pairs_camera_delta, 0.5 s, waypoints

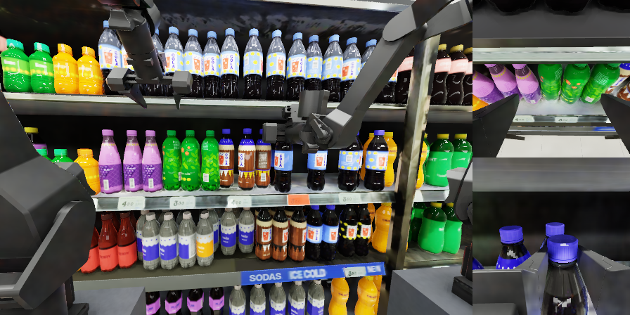R 175 -88 582, -4 -17 98, 100 0 4, 26. L -211 -148 456, -8 55 83, 100 0 9, 86. Camera 194, 1 -99 -11

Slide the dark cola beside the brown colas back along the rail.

R: position x=+25 y=-5 z=+7 rotation rx=+0.8 ry=-6.1 rz=-1.3 grip=-8 | L: position x=+0 y=+0 z=+0 rotation rx=+0.1 ry=+0.0 rz=+0.0
